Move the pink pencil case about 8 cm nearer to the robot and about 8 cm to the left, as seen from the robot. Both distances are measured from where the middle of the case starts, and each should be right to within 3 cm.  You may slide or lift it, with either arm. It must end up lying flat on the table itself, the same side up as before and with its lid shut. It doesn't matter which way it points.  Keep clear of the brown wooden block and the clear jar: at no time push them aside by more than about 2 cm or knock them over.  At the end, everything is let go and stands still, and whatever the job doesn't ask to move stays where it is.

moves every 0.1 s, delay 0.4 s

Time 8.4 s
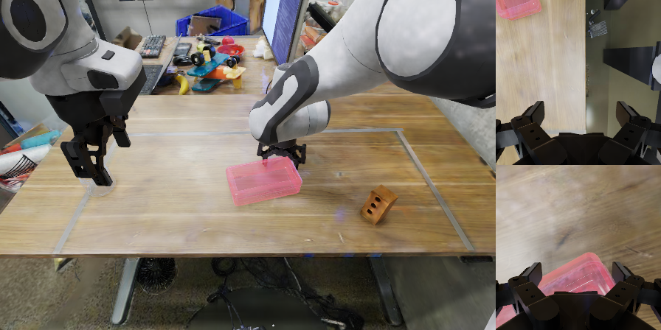C546 R523656397500600498597500475085e553519313 L442584332498600500499500400085e445500213

R501495492502503500500
R501495492502503500500
R501495492502503499500
R501495494
R500497497
R501498499
R502500501
R502500502
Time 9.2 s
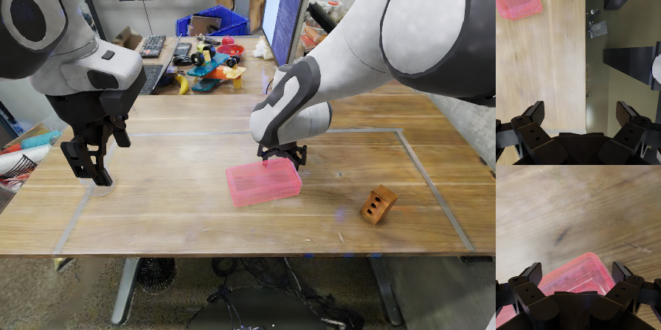C546 R523655395499600499596500473085e553518312 L442584332498600500499500400085e445500213

R502501502
R503501502
R503501502
R503501502
R502501502
R502501502
R502501502
R505494507
R508487512
R510472516
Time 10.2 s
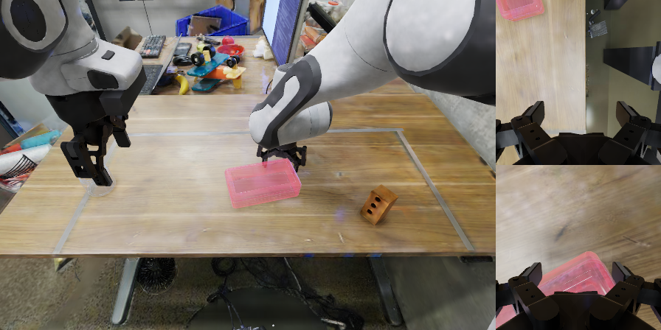C546 R523655394499600499596500472085e553516310 L442584332498600500499500400085e445500213

R510458518
R509444516
R508435514
R507437511
R506442507
R504463504498498501500
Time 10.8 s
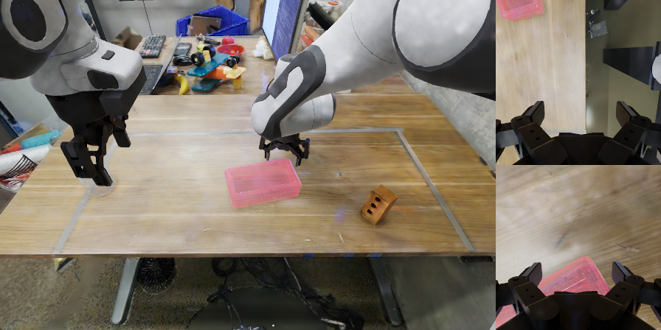C546 R525646398500600501596500471085e554513307 L442584332498600500499500400085e445500213

R502482502498497501500
R501497501497497502500
R500504501497497502500
R500504501497497502500
R500504502497498502500
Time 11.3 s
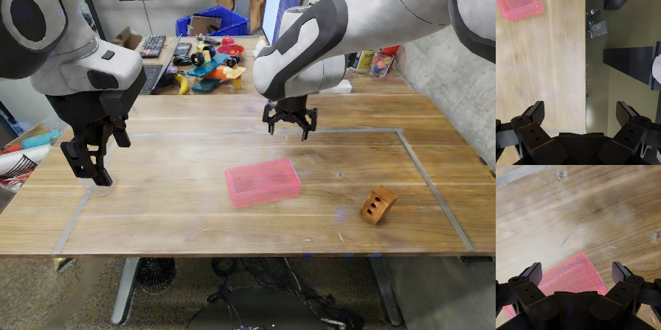C546 R527625401501600502595499470085e557507300 L442584332498600500499500400085e445500213

R499504502497498502500
R499504502497498502500
R499504502497498502500
R499504502497498502500
R498504503498498502500
R496503504
R496502504
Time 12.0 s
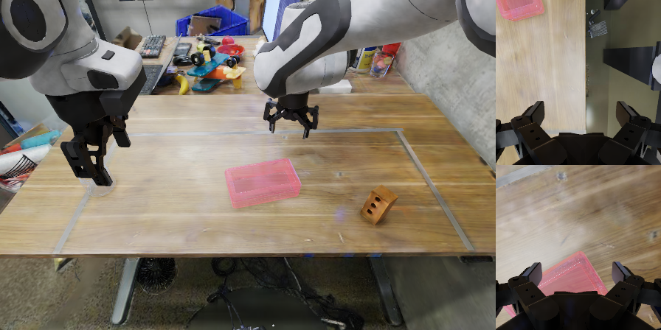C546 R527625401502600502595499470085e557506299 L442584332498600500499500400085e445500213

R495501503
R495500502
R496499502
R496499502
R496499502
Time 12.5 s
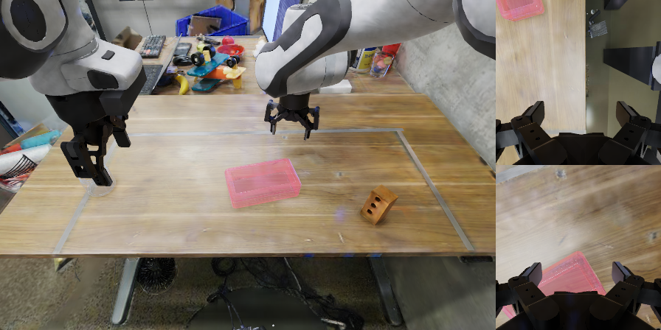C546 R528626401501600500596499472085e557507300 L442584332498600500499500400085e445500213

R496500502
R497500501
R497500501
R498500501
R498500501
R498500501
R498500501
R498500501
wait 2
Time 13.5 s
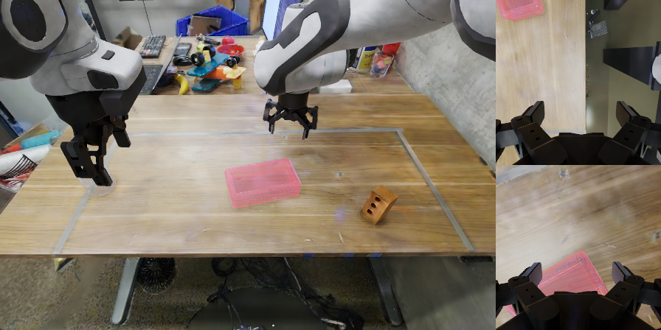C546 R527626401500600500596500472085e557507301 L442584332498600500499500400085e445500213

done
